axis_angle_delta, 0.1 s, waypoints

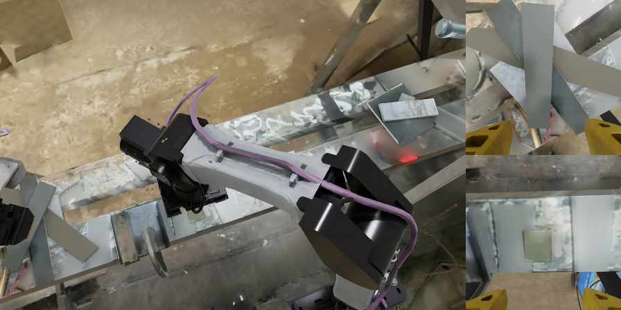R 260 -30 76, -1 0 -100, -4 -100 0, 53. L 330 282 116, 12 -7 -99, -57 -82 -1, 53. Camera 39 -17 804, 36 -14 -92, -36 -93 0

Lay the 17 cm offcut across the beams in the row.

right position: 0.4 0.9 -1.3; rotation: -0.37 0.02 -0.93 0.6; gripper: 5.2
left position: 0.6 1.1 -0.5; rotation: -0.45 -0.20 -0.87 3.0; gripper: 5.4
